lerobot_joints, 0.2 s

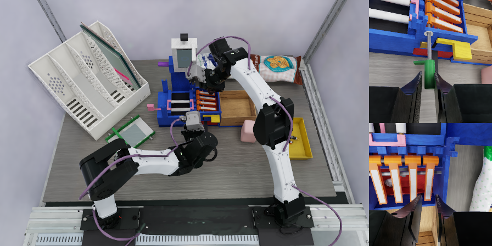R joints 23 137 135 -68 -20 -67, 480 -70 133, 16 46 -88, 98 2 19, 18. L joints -63 103 52 19 -52 -43, 308 -21 109, 94 -9 -34, 0 -96 27, 15. Camera -140 21 964, 49 2 -87, -1 -100 -2
{"right_j1.pos": 23.0, "right_j2.pos": 136.5, "right_j3.pos": 135.3, "right_j4.pos": -67.8, "right_j5.pos": -20.5, "right_j6.pos": -67.0, "right_grip.pos": 21, "left_j1.pos": -62.9, "left_j2.pos": 103.4, "left_j3.pos": 51.5, "left_j4.pos": 19.0, "left_j5.pos": -51.9, "left_j6.pos": -43.2, "left_grip.pos": 18}

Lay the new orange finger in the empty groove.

{"right_j1.pos": 22.9, "right_j2.pos": 135.1, "right_j3.pos": 135.0, "right_j4.pos": -68.0, "right_j5.pos": -20.6, "right_j6.pos": -67.0, "right_grip.pos": 19, "left_j1.pos": -62.5, "left_j2.pos": 102.6, "left_j3.pos": 50.5, "left_j4.pos": 20.2, "left_j5.pos": -50.8, "left_j6.pos": -44.5, "left_grip.pos": 0}
